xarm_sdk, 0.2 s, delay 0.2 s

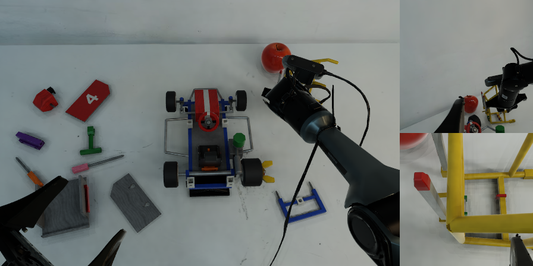R 557 -211 67, 49 -37 -79, -52 -85 8, 21. L 217 150 327, 77 -62 15, -62 -78 -10, 88. Camera 97 23 684, 53 0 -85, -1 -100 0
right.set_servo_cartesian([556.8, -211.1, 67.2, 174.4, -37.4, -28.0])
right.set_gripper_position(182)
left.set_servo_cartesian([216.8, 149.7, 326.6, -33.4, -79.9, 174.9])
left.set_gripper_position(750)

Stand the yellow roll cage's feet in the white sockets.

right.set_servo_cartesian([564.2, -218.1, 60.4, 174.4, -37.6, -28.4])
right.set_gripper_position(184)
left.set_gripper_position(757)
